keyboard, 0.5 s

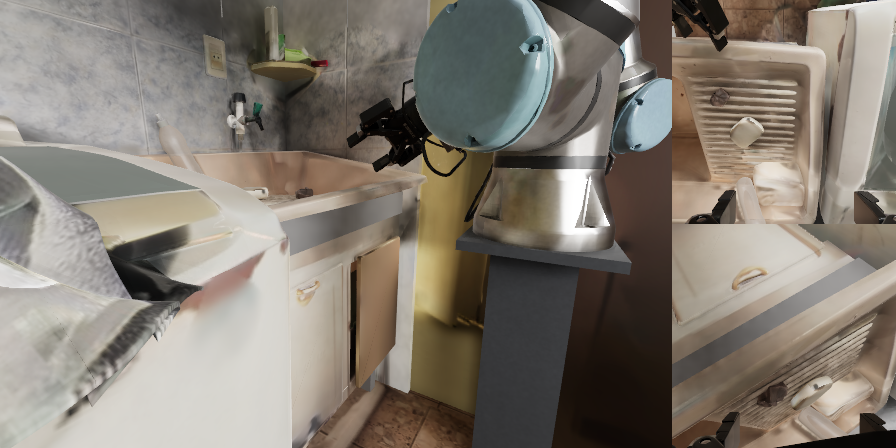R 50 1 653, -78 53 32, -60 -50 -62, 87. L -92 -304 556, -38 89 24, -53 0 -85, 88. Camera 660, 0 20 98, 100 0 0

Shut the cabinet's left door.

esc
